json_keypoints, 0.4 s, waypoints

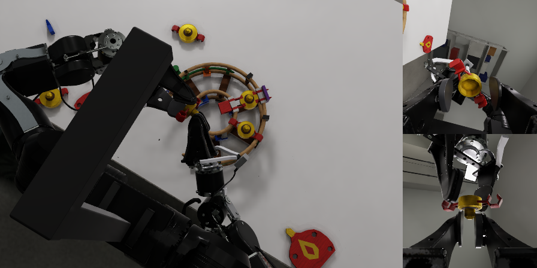R 229 21 277, 75 56 36, -42 -2 91, 16. L 236 51 279, -8 -99 -7, 27 -9 96, 57. Camera 38 -107 1193, 18 11 -98, 53 -85 0
{"right": {"points": [139.6, -45.6, 233.9, 236.7, 21.8, 260.9, 221.8, 21.0, 293.2]}, "left": {"points": [245.3, 169.9, 287.4, 246.7, 47.2, 316.1, 225.7, 54.0, 242.1]}}

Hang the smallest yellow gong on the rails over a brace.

{"right": {"points": [139.2, -43.7, 232.2, 229.8, 28.0, 266.3, 221.0, 27.8, 284.3]}, "left": {"points": [237.4, 228.8, 289.6, 255.8, 107.4, 318.7, 226.8, 110.7, 246.5]}}
